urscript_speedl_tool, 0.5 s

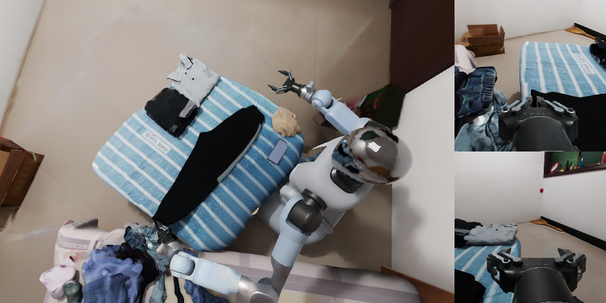R 267 1253 692, -79 25 56, 57 0 82, 103. L -344 1289 -93, -56 64 53, 64 -7 76, 11. Camera 1414, 1 98 21, 100 -1 0

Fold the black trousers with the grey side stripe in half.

speedl(in_tool([0.000, 0.000, 0.000, 0.00, 0.00, 0.00]), a=5) # right
rq_move(0) # right
speedl(in_tool([0.101, 0.035, -0.080, -0.03, 0.01, -0.05]), a=5) # left
rq_move(255) # left
